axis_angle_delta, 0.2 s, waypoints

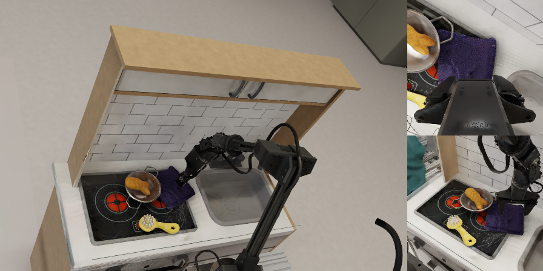R 315 -50 117, 10 6 -99, 50 -87 0, 54. Camera -204 498 912, 54 -53 -65, -33 -84 42

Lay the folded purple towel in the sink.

position: 0.8 -0.9 -0.5; rotation: 0.14 0.02 -0.99 3.6; gripper: 5.6
